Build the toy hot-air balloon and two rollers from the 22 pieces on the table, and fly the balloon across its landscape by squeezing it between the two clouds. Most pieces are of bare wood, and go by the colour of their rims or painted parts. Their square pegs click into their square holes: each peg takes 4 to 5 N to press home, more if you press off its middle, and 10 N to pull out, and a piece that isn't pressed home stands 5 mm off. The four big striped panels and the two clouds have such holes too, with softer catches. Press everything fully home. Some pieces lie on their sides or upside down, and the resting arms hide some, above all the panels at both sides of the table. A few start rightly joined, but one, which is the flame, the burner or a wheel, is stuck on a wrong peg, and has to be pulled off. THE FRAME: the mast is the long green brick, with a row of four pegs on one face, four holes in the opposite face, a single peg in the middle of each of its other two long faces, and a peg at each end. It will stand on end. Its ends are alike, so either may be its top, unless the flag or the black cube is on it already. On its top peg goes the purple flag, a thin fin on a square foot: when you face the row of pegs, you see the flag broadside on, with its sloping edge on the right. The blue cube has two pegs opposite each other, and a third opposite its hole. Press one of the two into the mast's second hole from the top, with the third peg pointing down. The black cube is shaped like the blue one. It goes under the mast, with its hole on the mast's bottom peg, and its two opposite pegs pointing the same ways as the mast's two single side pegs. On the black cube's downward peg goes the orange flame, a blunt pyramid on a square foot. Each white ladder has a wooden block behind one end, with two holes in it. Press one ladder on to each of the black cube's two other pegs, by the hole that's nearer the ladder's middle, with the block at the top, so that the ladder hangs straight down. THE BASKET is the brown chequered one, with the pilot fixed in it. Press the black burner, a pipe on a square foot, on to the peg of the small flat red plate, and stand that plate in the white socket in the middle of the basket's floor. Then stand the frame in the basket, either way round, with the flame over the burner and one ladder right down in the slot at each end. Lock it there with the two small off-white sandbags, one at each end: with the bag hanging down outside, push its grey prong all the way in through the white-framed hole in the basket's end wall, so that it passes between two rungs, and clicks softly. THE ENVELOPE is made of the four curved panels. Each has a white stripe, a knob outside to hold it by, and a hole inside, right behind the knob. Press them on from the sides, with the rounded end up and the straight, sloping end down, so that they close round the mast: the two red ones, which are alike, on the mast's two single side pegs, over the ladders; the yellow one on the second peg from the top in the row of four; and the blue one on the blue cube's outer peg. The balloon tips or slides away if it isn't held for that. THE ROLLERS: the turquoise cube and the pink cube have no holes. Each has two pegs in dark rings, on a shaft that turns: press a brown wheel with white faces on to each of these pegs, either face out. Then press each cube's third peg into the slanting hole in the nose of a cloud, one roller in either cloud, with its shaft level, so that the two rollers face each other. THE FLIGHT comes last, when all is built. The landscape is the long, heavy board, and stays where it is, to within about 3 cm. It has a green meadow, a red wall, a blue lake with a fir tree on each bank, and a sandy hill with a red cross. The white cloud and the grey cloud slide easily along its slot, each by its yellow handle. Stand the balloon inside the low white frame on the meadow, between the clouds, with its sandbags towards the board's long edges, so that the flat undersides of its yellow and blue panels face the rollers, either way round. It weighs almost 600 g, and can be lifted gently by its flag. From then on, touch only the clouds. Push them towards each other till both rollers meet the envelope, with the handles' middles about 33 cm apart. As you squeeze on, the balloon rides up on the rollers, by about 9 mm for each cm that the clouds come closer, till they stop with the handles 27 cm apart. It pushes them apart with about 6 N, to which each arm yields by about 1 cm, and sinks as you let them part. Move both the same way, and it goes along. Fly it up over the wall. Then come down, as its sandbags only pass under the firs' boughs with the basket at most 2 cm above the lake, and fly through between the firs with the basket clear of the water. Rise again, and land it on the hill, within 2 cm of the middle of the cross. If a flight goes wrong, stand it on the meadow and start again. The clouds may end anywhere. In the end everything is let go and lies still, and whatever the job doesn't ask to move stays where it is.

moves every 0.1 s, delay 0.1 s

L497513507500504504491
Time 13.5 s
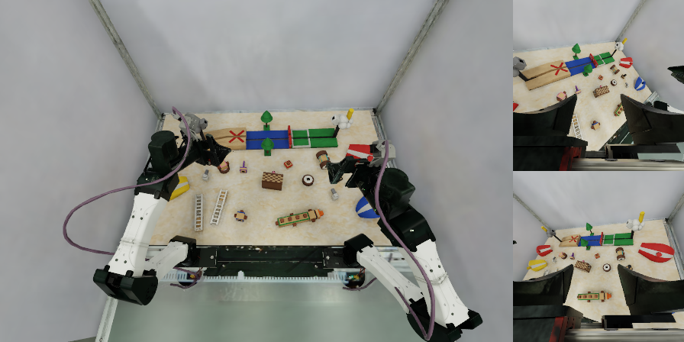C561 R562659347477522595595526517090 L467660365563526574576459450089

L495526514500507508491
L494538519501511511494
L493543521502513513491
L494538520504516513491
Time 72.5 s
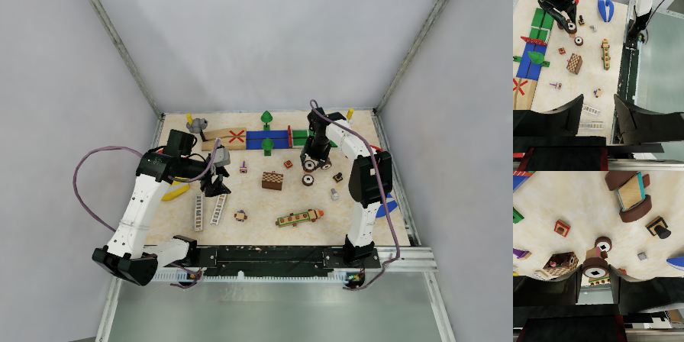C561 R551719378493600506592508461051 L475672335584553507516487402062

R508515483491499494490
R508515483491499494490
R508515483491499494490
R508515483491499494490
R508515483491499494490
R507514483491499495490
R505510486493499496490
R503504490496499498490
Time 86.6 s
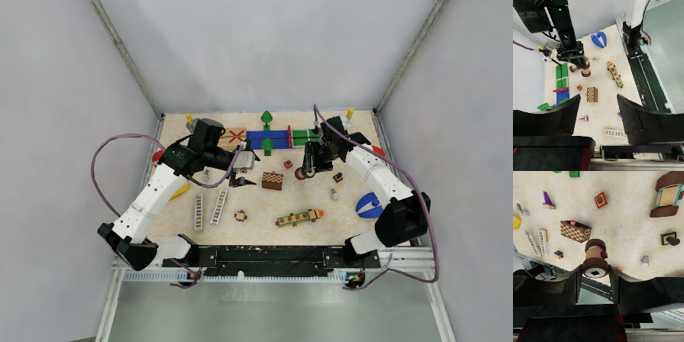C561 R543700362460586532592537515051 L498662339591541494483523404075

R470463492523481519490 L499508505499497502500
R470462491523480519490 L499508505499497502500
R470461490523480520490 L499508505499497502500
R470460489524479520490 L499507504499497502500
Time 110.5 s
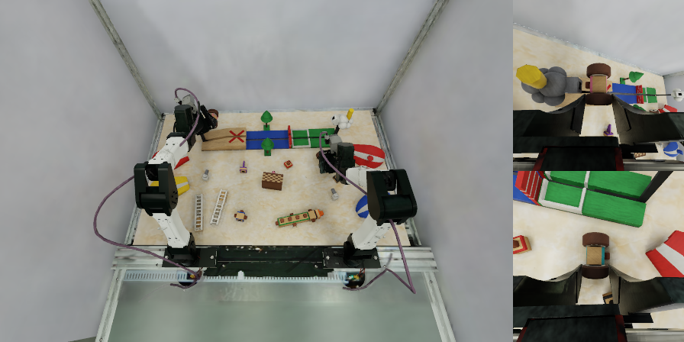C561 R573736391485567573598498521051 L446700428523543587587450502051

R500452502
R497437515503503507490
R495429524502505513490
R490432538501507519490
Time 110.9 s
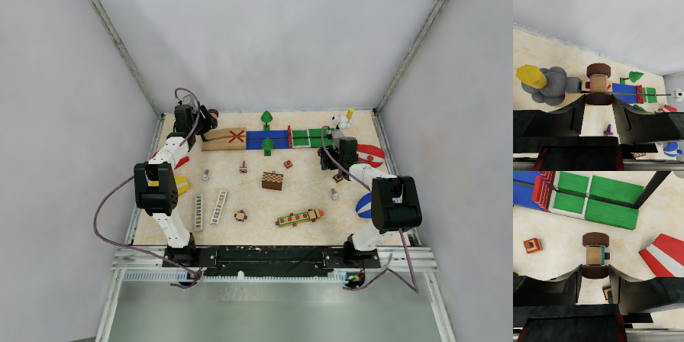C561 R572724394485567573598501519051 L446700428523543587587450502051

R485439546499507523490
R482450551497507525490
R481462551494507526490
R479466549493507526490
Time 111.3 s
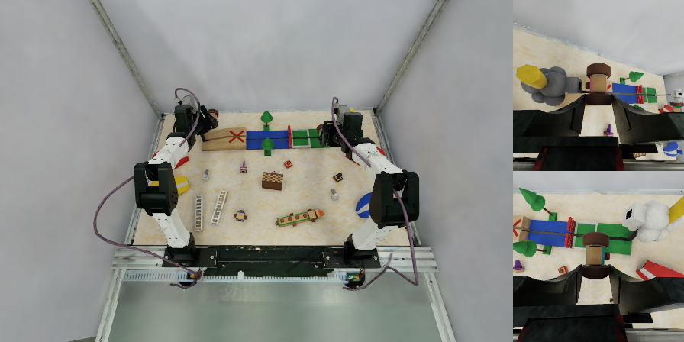C561 R568706411477561576597520513051 L446700428523543587587450502051

R479460549494507526490
R493468539496506522490
R505479526497504518490
R515493513497503514490
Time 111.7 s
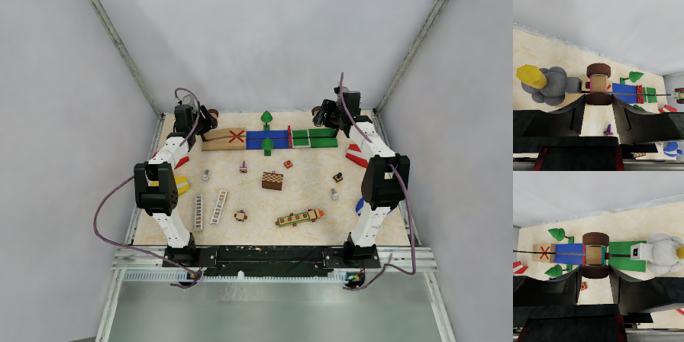C561 R564698426470557576592540505051 L446700428523543587587450502051

R515498507497502510490
R512496506499500507490
R507492504502498505490
R507489505503498503490
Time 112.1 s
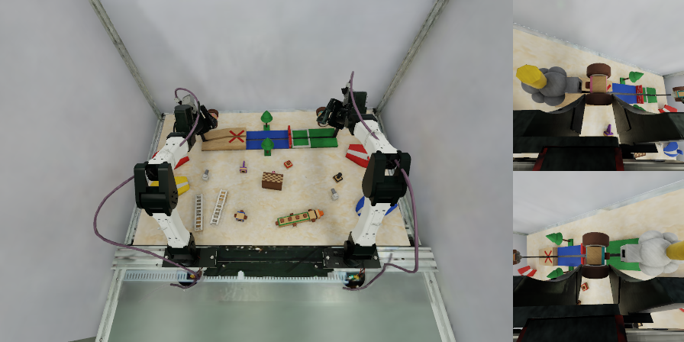C561 R569702426469560574589546499051 L446700428523543587587450502051

R509489505504498502490
R511491505504498502490
R511493505504498502490
R511494505504498501490
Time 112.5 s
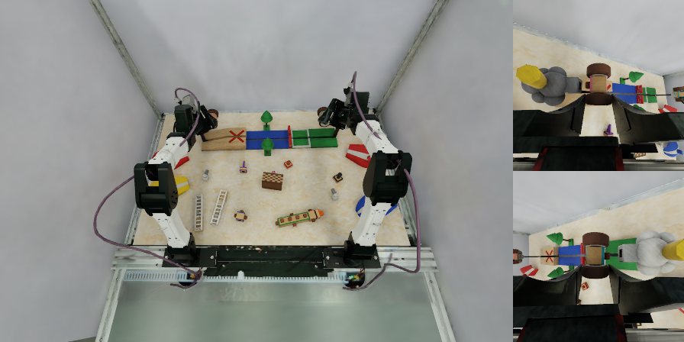C561 R571702426469559574588547499051 L446700428523543587587450502051

R508495505504498501490
R505495505503497501490
R503495504503497500490
R503495504503497500490
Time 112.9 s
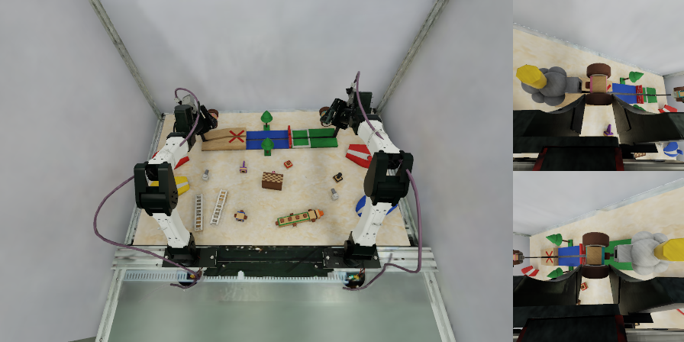C561 R573703426469559574588548499051 L446700428523543587587450502051

R503493504504497500490
R503492504504497500490
R503492504504497500490
R503492504504497500490
R503492504504498500490
R503492504504498500490
R503492504504498500490
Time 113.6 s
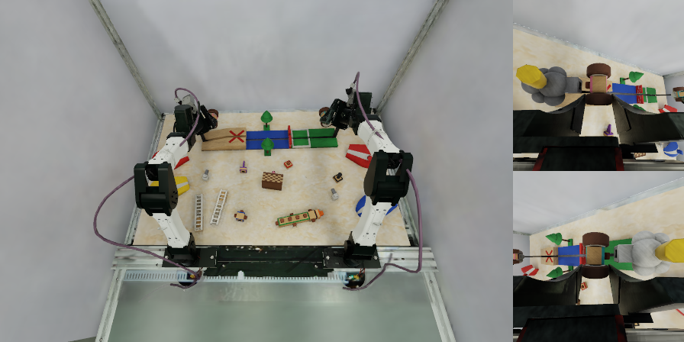C561 R573703426468559574588548499051 L446700428523543587587450502051

R502493504504498500490
R502493504503498500490
R502493504503498500490
R503493504503498500490
R503493504503499500490
R504495503503499500490 L499500499
R505496502504499501490 L497500499500500501490
R506496502504499501490 L496501499
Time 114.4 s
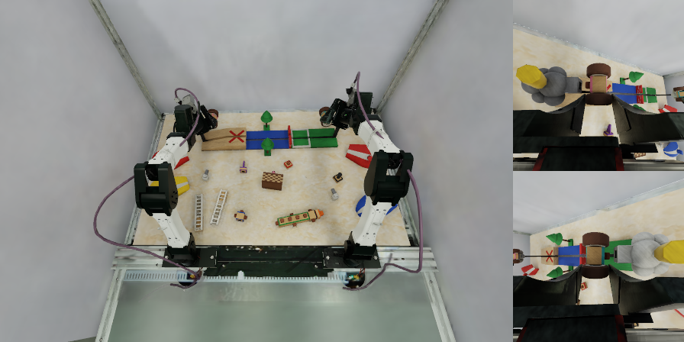C561 R573702426468558574588548500051 L446700428523543587587450502051

R506497502503498501490 L496502499
R504497501 L496502498
R502497501502498500490 L497503498
R501497501 L497503498
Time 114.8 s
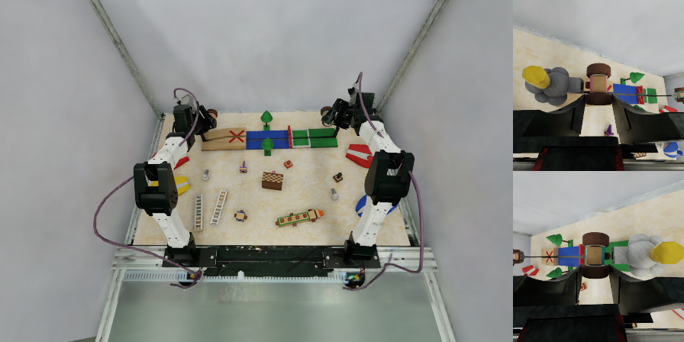C561 R574702427467557575587549501051 L445700428522543588587450503051

R501497501 L497504498
R501497501 L498505498
R501497501 L499505498
R501497501 L499505497
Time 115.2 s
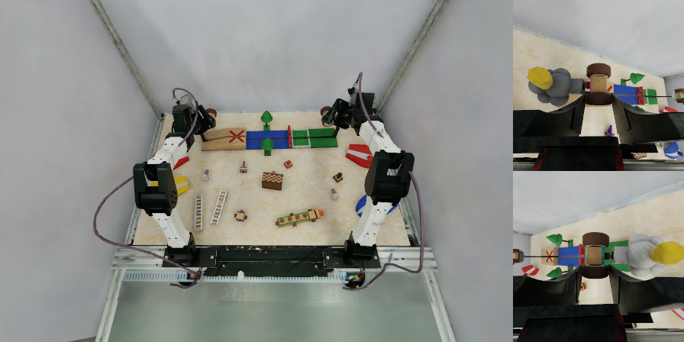C561 R574702427467557575587549501051 L444700428521543588587450503051

R501497501 L500505497
R501498501 L500505497
R501498501 L500505497
L500505497
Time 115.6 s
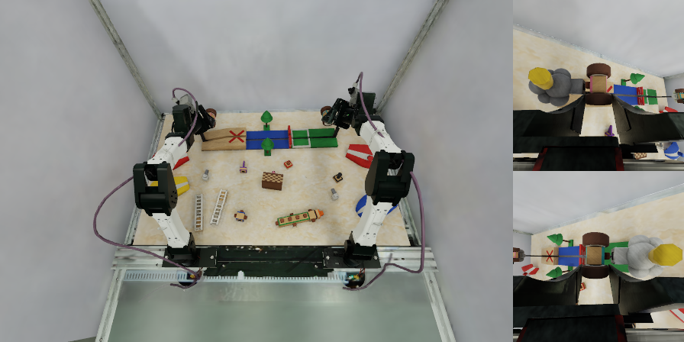C561 R574702427466556575587549503051 L444700428521543588587450503051

L500505497
L500505497
L500503498
hold
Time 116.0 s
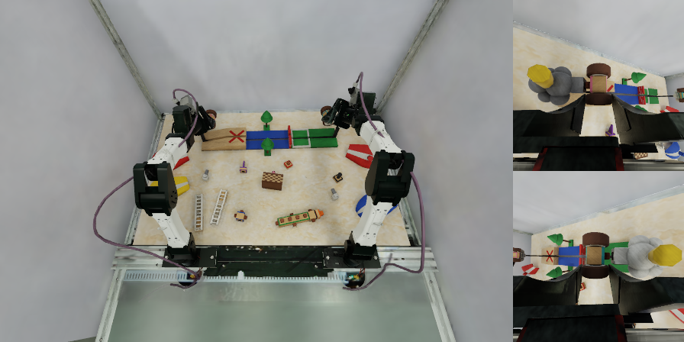C561 R574702427466556575587549503051 L443702428521544587587451503051

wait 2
R501500501
R502501500
R503501501 L501500500
R503501500 L500500500
R501502500
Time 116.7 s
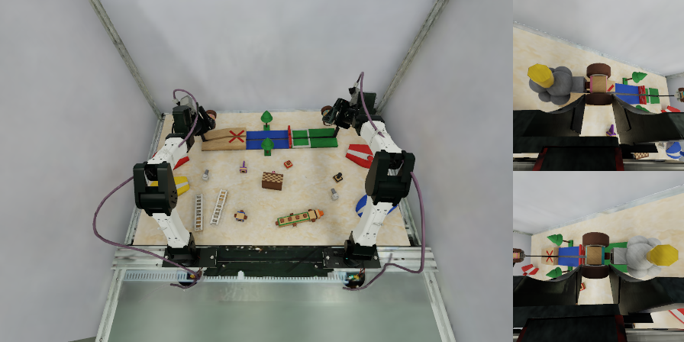C561 R575702427466556576587549503051 L443701428521544587587451503051

hold
hold
R499502500
R499502500
R499502500
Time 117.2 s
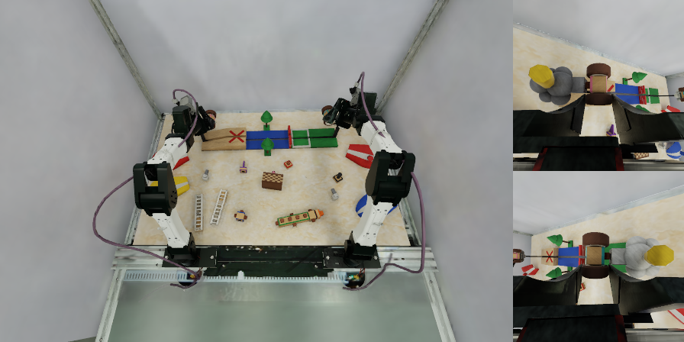C561 R576702427467556576587549503051 L443701428522543587587451503051

R499502500
R499502500
R499502500
R499502500
R499502500
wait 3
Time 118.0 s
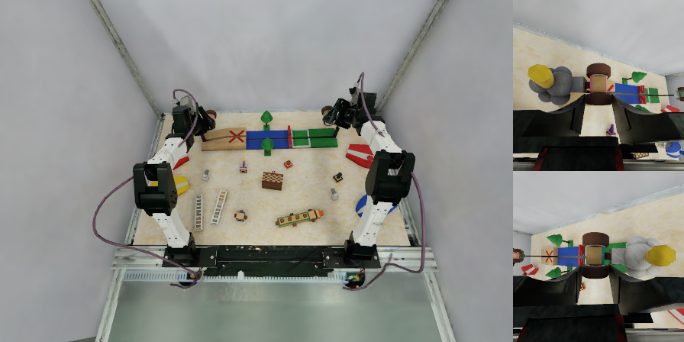C561 R575702427466556575587549503051 L443702428522543587587451503051

hold
R500501500
hold
R501502500 L499501500
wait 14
R502501500 L499501500
R502502500
R503502500 L498501500
R503502500 L498501500
R503502500 L498501500
R504503500 L498502500
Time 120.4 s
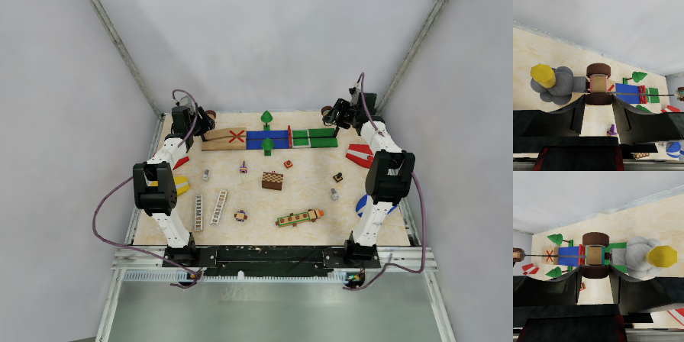C561 R575702427465556575587549504051 L443702427522543587587451502051

R504503500 L498502500
R504503500 L498501500
R504503500
R504503500
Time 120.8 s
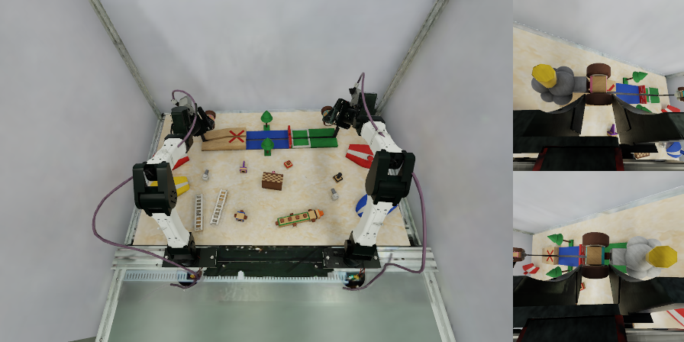C561 R575702427465555575587549504051 L442702427522543587587451502051

R504503500
R504503500
R503503500
R503503500
R503503500
R503503500
R503503500
R503503500
R503502500
R503502500
R503502500
R503502500
R503502500
R503502500
R503502500
R503502500
R503502500
R500501499
R497499498
R497499499
R497499498
R497499499
R497499499
R497499499
R497499499
R497499499
R498499499
R498499499
R498499499
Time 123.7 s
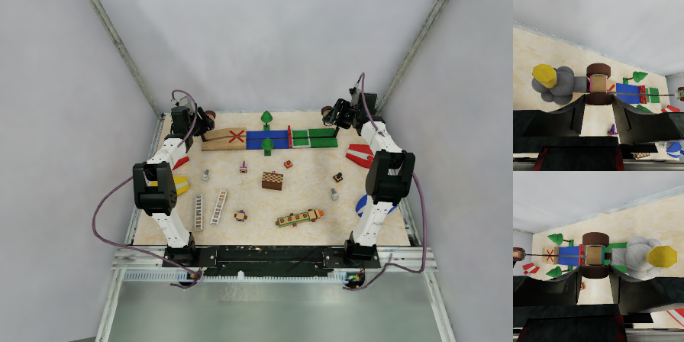C561 R575702427465556575587549504051 L442702427522543587587451502051

R498499499
R498499499
R498499499
R498499499
R498499499
R498498499
R496497499
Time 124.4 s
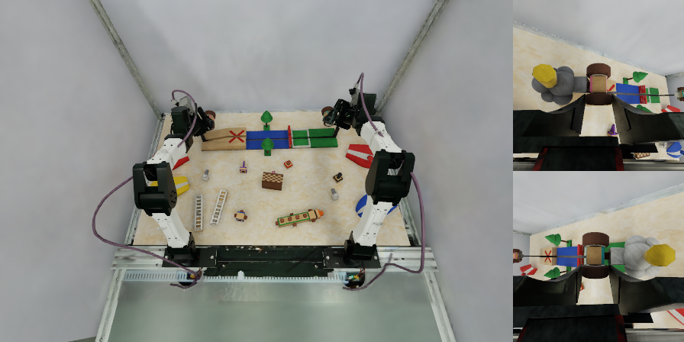C561 R576703427468557576588547501051 L442702427522543587587451502051

R494495499
R493494499502498503490
R493494499502498503490
R493494499502498503490
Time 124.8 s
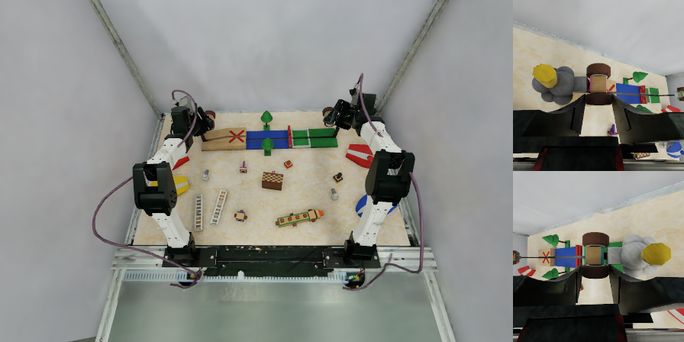C561 R577704427469557576588547501051 L442702427522543587587451502051

R493494499501498502490
R493494499501498502490
R493494499501498502490
R493494499501498502490
R493494499501498502490
R494494499501498502490
R495494499501498502490
R496494499501498502490
R496494499501498502490
R496494499501498502490
R495494499501498502490
R495494499501498502490
R495495499
R496495499
R496495499
R497495499
R497495499
R497495499
R496495499
R509503500500501501490 L491506500499498501490
R522511501500503500490 L481513501498495502490
R521511501500503500490 L481513500498495502490
R526518501497505498490 L476520500496493503490
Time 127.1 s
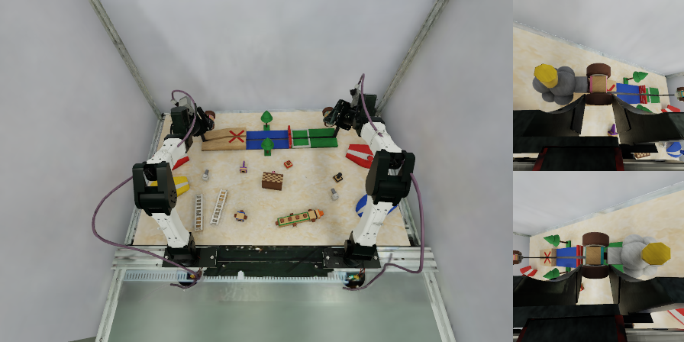C561 R577704427466556576587550502051 L442702427522543587587451502051

R534526500495509495490 L468528499494490505490
R543536500492512493490 L460537498492487506490
R550545499490514491490 L452546497489484507490
R550550498488514491490 L453550495488484507490
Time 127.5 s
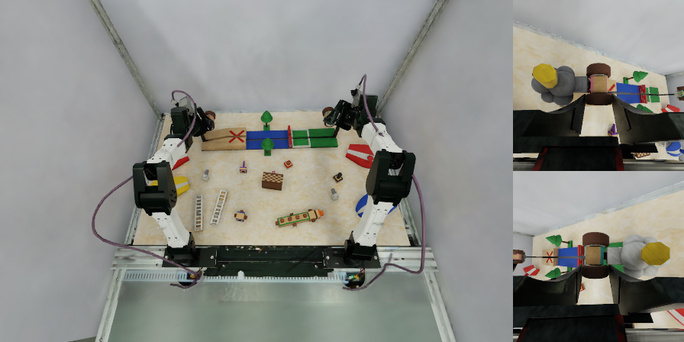C561 R577704427466555576586551502051 L442703428523543587587450502051

R550555497487514491490 L453555494486484507490
R550554497487514491490 L453555494486484508490
R550554497487514490490 L453554494486484508490
R550554497487514490490 L453554494486483508490
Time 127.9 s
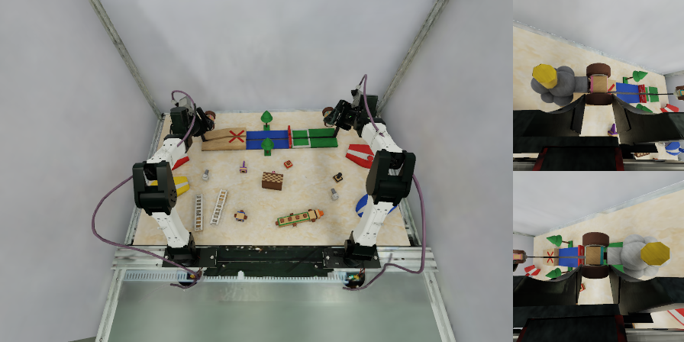C561 R577704427465555576586551502051 L442703428524543587586450501051

R550554497487514490490 L453554494486483508490
R550554497487514490490 L453554494487483508490
R550554497487514490490 L453554494487483508490
R550554497487514490490 L453554494486483508490
R550554497487514490490 L453554494487484508490
R550554497487514490490 L453554494486484508490
R550554497487514489490 L453554494487484508490
R549554497487514489490 L453554494486483508490
R550554497487514489490 L453554494486483509490
R550554497487514489490 L453554494487483509490
R500500500500500500490 L500500500500500500490
hold
R503502500 L498501500
R504503500 L497502500
R503502500 L497502500
R501501500 L497502500
R500500500500500500490 L497502500
L497502500
L497502500
L497502500
L497502500
L497502500
L498502500
L498502500
L498502500
L498502500
L498502500
L498502500
L498502500
L498502500
L498502500
L499501500
L500500500
L501500500500500500490
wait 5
R512506501499502504490 L490505500499497496490
R523511501499504508490 L480510500498494492490
R531516502498507506490 L472515500497491493490
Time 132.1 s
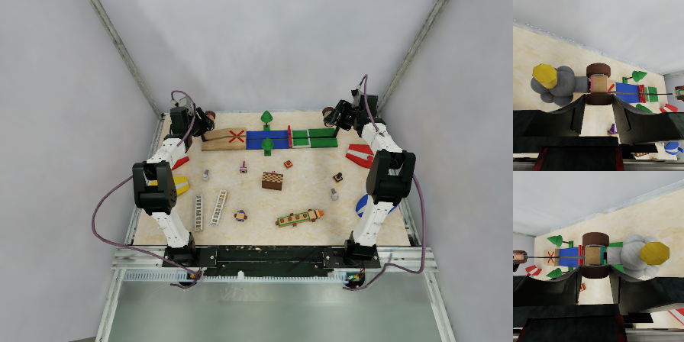C561 R577704427464554576584554502051 L442703428525543587585447502051

R538521503497510503490 L464520501497489497490
R544525505495513498490 L456523502496485502490
R551529506494516495490 L448527502495482505490
R549527506494516494490 L449524503495483506490
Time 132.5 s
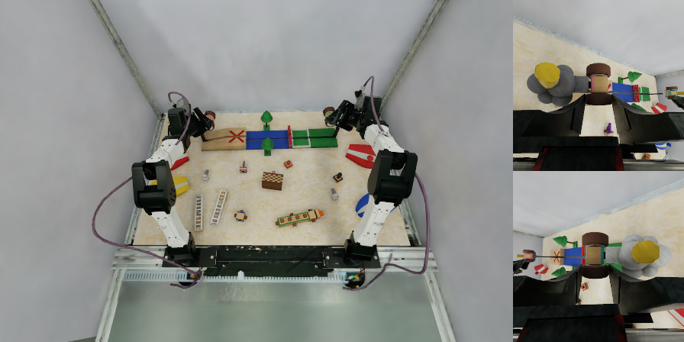C561 R578703427460551577581558503051 L442703428528541587581442501051

R549524506495515494490 L450521503496483506490
R548522507496515493490 L450519504497483507490
R548521507496515493490 L450517504497483507490
R538517506497512495490 L460514503498486505490
R530514505497509497490 L468511502499489504490
R524512504498507497490 L474509502499491503490
R519510503498506498490 L479507501499493503490
R518510503498506498490 L480507501499493503490
R515508503498505499490 L483505501500494502490
R512507502498504500490 L486504500500495502490
R509506502499503500490 L489503500500496501490
R507505502499502500490 L491502500500497501490
R504504501499501501490 L494501500500498501490
R502502501 L497500499501499500490
R501502501499500501490 L497500499
R501502501 L497500499
R501502501 L497500499
R502502501 L497500499
R502502501 L497500499
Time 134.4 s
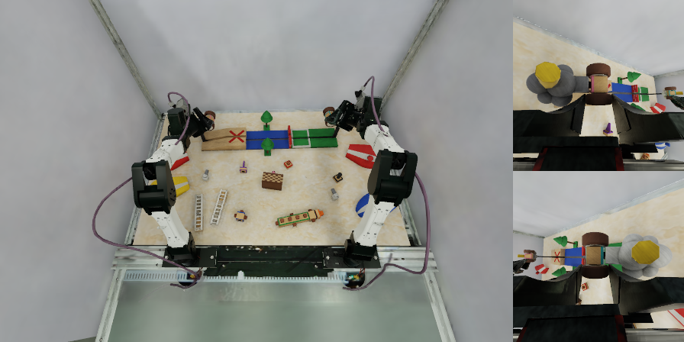C561 R578703427460551577581559503051 L442703428529541587581441501051

R502502501 L497500499
R502502501 L497500499
R502502501 L497500499
R502502501 L497500499
R502502501 L497500499
R502502501 L497500499
R502502501 L497500499
R502502501 L497500499
R502502501 L497500499
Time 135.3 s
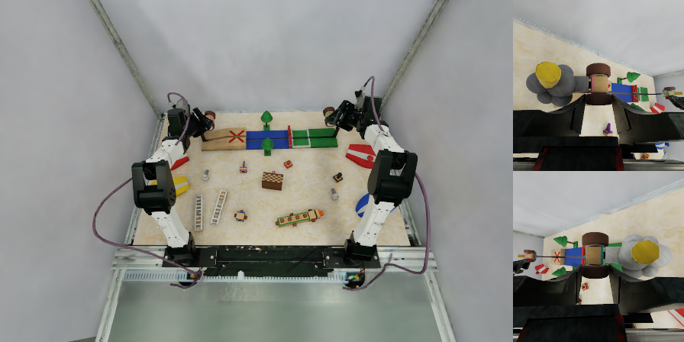C561 R578703427460551577581559503051 L442703428529540587581441501051

R510508502498504496490 L488506500499496497490
R518513502497507491490 L479511501498493493490
R528523502495511489490 L470516501497490495490
R538532501493514488490 L462521502495488498490
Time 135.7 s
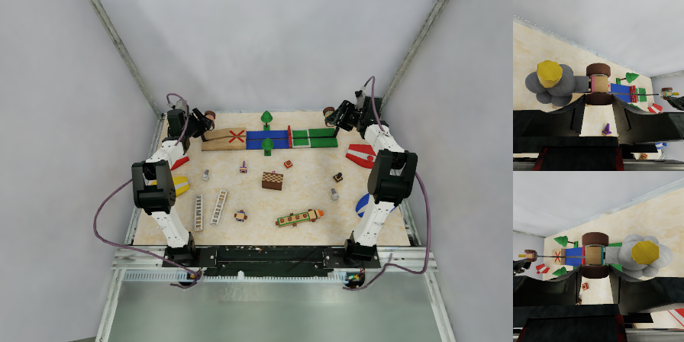C561 R578703427460550576581559503051 L442703428530538587578437501051

R546542501490517487490 L453525503494485502490
R553551500488519485490 L445529504493482505490
R548552498487517486490 L446526504494482506490
R543554497486516487490 L447524505494482507490
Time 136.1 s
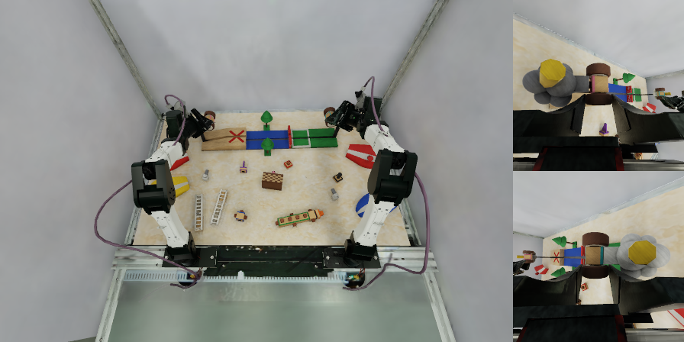C561 R578704427461551576581559502051 L442703428532537587575434501051

R540555497486515488490 L447522505495482508490
R538557496486514488490 L447519506496482508490
R530545497489512489490 L461514504497487506490
R524535497492509490490 L472510503497490504490
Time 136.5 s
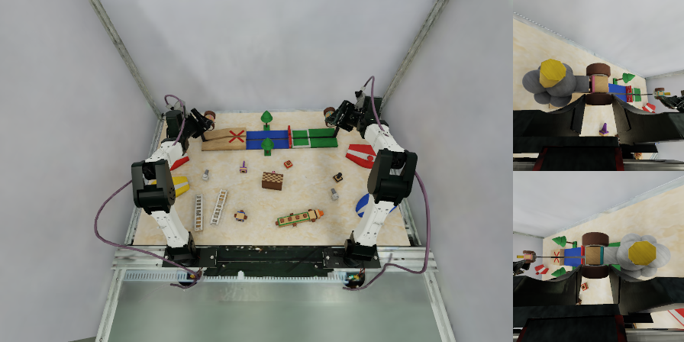C561 R578704427461552576581559502051 L442703428532537587575434501051

R519528498494508491490 L479508502498493503490
R515523498495507492490 L482506501498494503490
R512518499496505492490 L485505501498495502490
R509514499497505493490 L487504501499496502490
R507511499498504493490 L489503501499497502490
R506509499499503494490 L491503500499497502490
R504506500500503494490 L492502500499498501490
R502504500500502494490 L493501500
R501501500501502494490 L495501500
R499499500501501495490 L496500500499499501490
R499499500501501495490 L496500500
R499499500501501495490 L496500500
R499499500501501495490 L496500500
R499499500501501495490 L496500500
R501499500501501495490 L496500500
R502499500501502495490 L497500500
R502499500501502497490 L497500500
R502499500 L497500500
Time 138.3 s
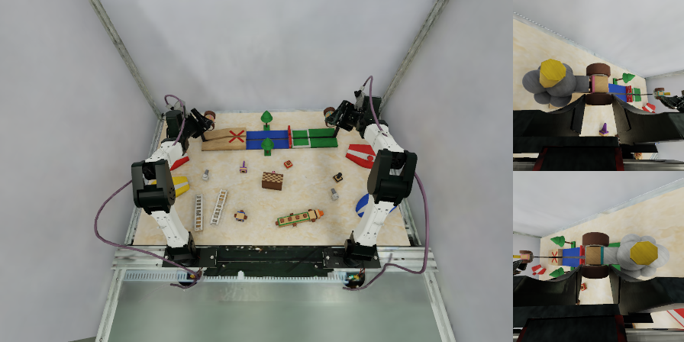C561 R578704427462553576583556502051 L442703428532537587575434501051

R502499500 L497500500
L497500500
R502499500 L497500500
R502499500 L497500500
L497500500
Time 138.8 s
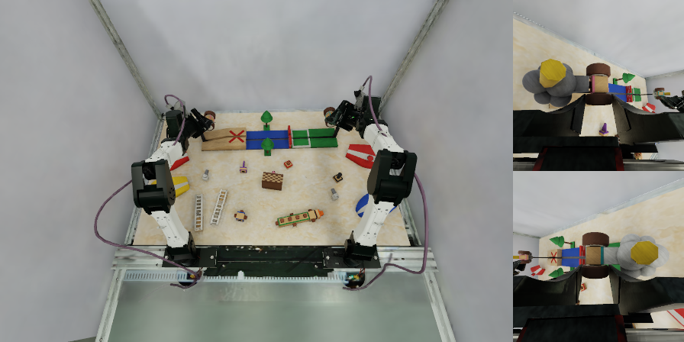C561 R578704427463553577583555501051 L442703428532538587575434501051

L497500500
L497500500
L497500500
L497500500
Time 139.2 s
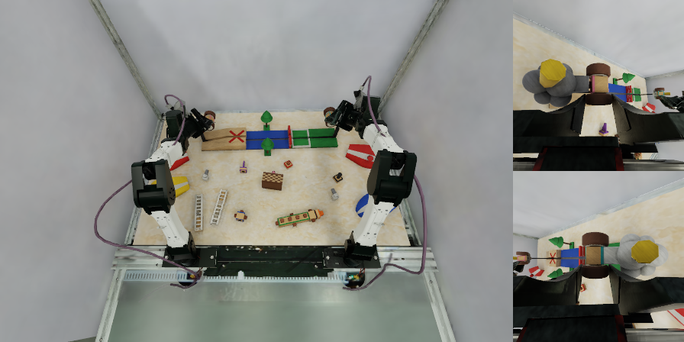C561 R578704427464553577584555501051 L442703428532538587575434501051

L497500500
L497499501500499496490
L497498502500499491490
L497499502500499491490
L497501502500500492490
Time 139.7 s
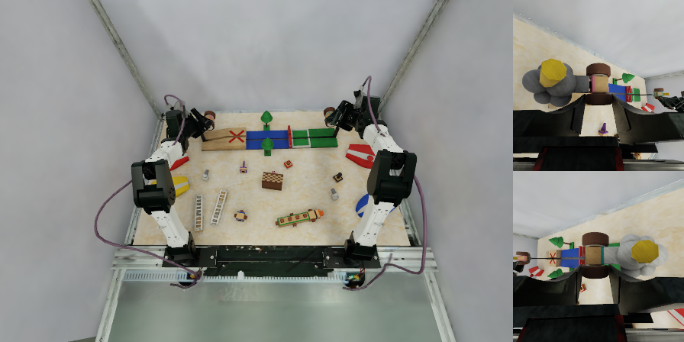C561 R578704427465553577584555501051 L442703428532538587573432502051

L497502501501500495490
L497502500501500496490
L496502498501500497490
L496501497501500497490
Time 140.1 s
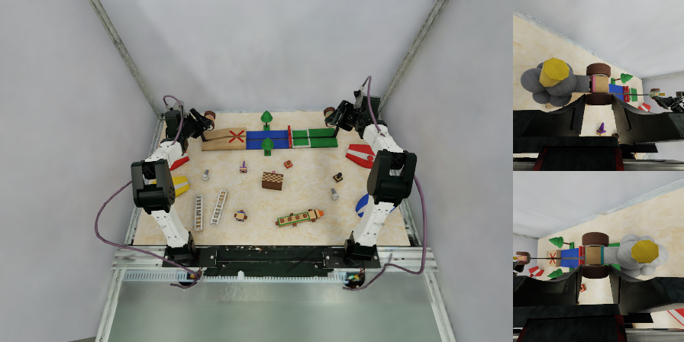C561 R578704427464553577584555501051 L442703428533537587572431502051

L495500497501500497490
L495499497501500497490
L494498498501500497490
L494498500501500497490
L495499500501500497490
L497501500501500497490
L497501500501500497490
L497501500501500497490
L497500500501500497490
L497500500501500497490
L497501500501500497490
L497501500
L497501500
L497500500
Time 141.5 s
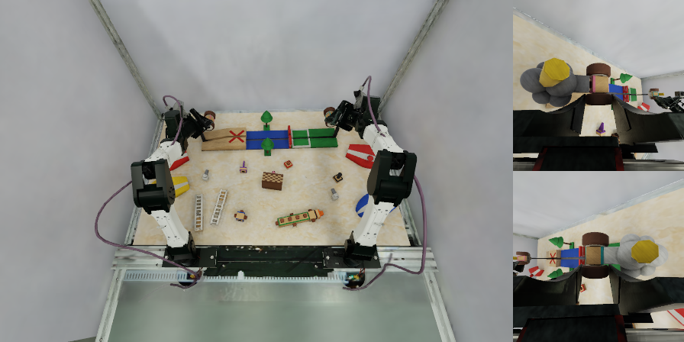C561 R578704427464553577584555501051 L442703428534537586571430502051

L497500500
L497501500
L497501500
L497501500
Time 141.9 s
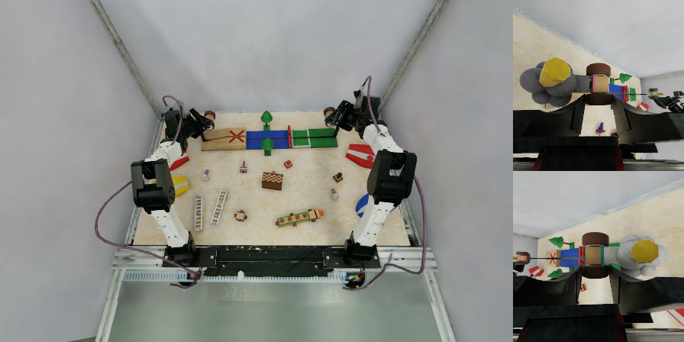C561 R578704427464553577584555501051 L442703428534537586571429502051

L497501500
R510506501498503499490 L487506500500496500490
R521512501497506497490 L478512501498493501490
R530519502495509496490 L469522501495489503490
R538525502494511494490 L460532502492486505490
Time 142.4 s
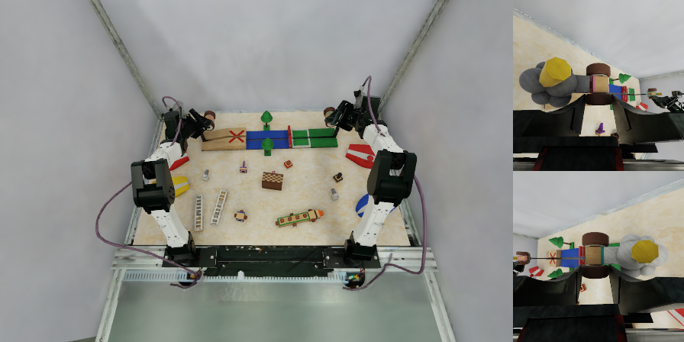C561 R578704427464553577584555501051 L442703428535535587570428501051

R547531503492515493490 L453543501490483506490
R557537503491518491490 L445553501487480507490
R556537503491518491490 L446552501487480508490
R555537503491517491490 L446552500487480509490
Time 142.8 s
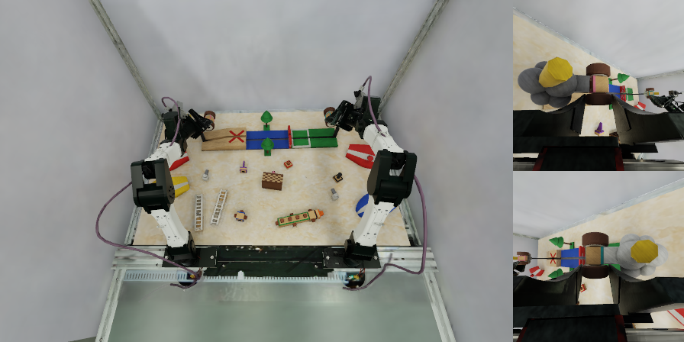C561 R578704427464553577583555501051 L442703428537534586568426500051

R555537503491517491490 L446552500487480510490
R555537503491517490490 L446552500487480510490
R555537503491517490490 L446552500487479510490
R555537503491517490490 L446552500487479511490
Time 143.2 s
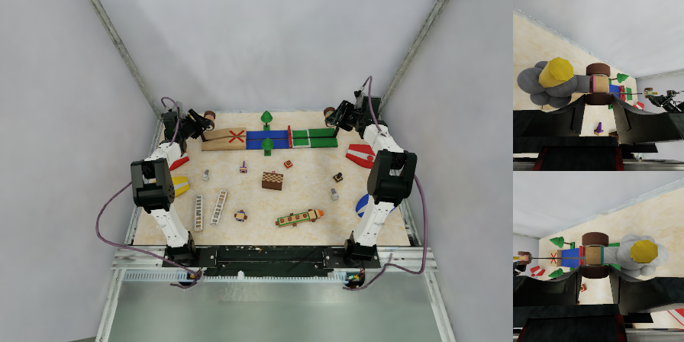C561 R578704427464552577583556501051 L442703428537534586567426500051

R555537503491517490490 L446552500487479511490
R555537503491517490490 L446552500487480511490
R555537503491517490490 L446552500487480511490
R555537503491517490490 L446552500487479511490
R555537503491517490490 L446552500487479511490
R555537503491517490490 L446552500487479511490
R555537503491517490490 L446552500487479511490
R500500500500500500490 L500500500500500500490
hold
R503501500 L498502500
R504502500 L497502500
R503501500 L497502501
R501501500 L497502501
R500500500500500500490 L497502500
L497502501
L497502501
L497502500
L497502500
L497502500
L497502501
L497502501
L497502501
L497502500
L497502500
L497502500
L497502501
L497502501
L497502500
L498502500
L499501500
L500500500500500500490
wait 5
L499499501500499496490
L497497503501498492490
L497499502501499492490
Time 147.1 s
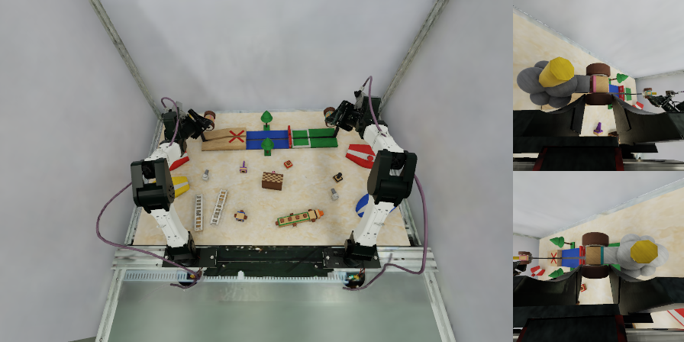C561 R578704427463552577583556501051 L442703428538533586565424501051

L498501502501499494490
L497502501501499497490
L497503500
L496502498
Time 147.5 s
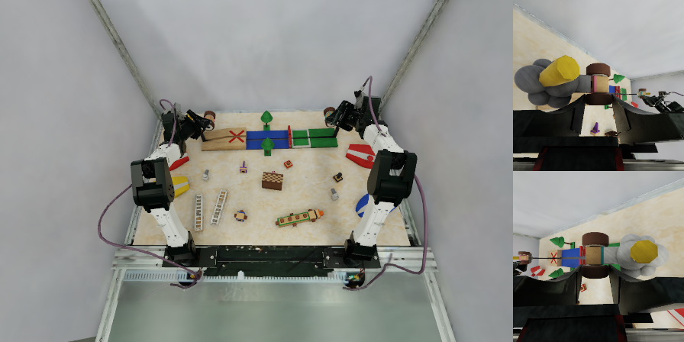C561 R578704427463552577583556501051 L442703428539531587561421501051

L496502497
L495500497
L495499497
L495498499
